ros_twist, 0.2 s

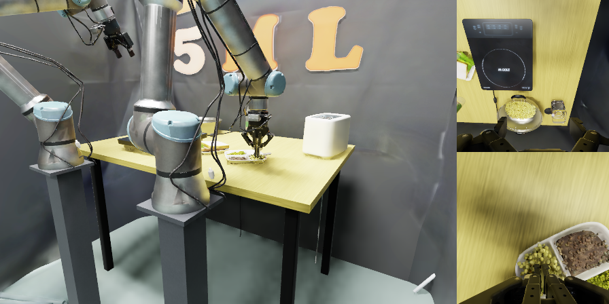R 444 -304 36, 0 0 -100, -24 97 0, 5. L 381 361 424, 49 -2 -87, -1 100 -3, 88. Camera -479 -763 311, 81 52 -25, 54 -84 0

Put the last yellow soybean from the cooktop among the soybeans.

right_twist: {linear: {x: 0.000, y: 0.000, z: 0.013}, angular: {x: 0.00, y: -0.01, z: 0.00}}
right_gripper: {position: 0.018}
left_twist: {linear: {x: 0.000, y: 0.000, z: 0.000}, angular: {x: 0.00, y: 0.00, z: 0.00}}
left_gripper: {position: 0.088}
